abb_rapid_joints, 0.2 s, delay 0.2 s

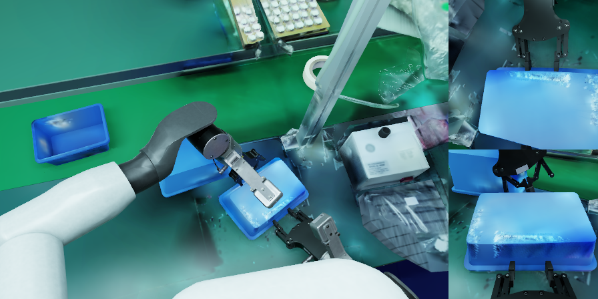R joints -53 23 -5 -118 8 -4 6, 269 -167 20, 83 38 -41, 41 -91 0, 43. L joints -69 13 89 -76 5 -2 -59, 395 -113 63, -5 -44 -90, -48 80 -36, 0. Camera 107 28 833, 43 -10 -90, -22 -97 0
T_ROB_R: MoveAbsJ [-53.4,23.3,-4.8,-118.4,8.0,-4.0,6.4], vmax, fine, tool0;
T_ROB_R: g_MoveTo 43.3;
T_ROB_L: MoveAbsJ [-68.9,12.9,89.2,-76.2,5.0,-1.9,-59.4], vmax, fine, tool0;
T_ROB_L: g_MoveTo 0.0;

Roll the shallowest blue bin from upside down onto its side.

T_ROB_R: MoveAbsJ [-54.1,23.4,-4.5,-118.4,8.1,-4.6,6.5], vmax, fine, tool0;
T_ROB_R: g_MoveTo 44.4;
T_ROB_L: MoveAbsJ [-69.8,13.2,88.4,-80.1,3.7,0.8,-61.0], vmax, fine, tool0;
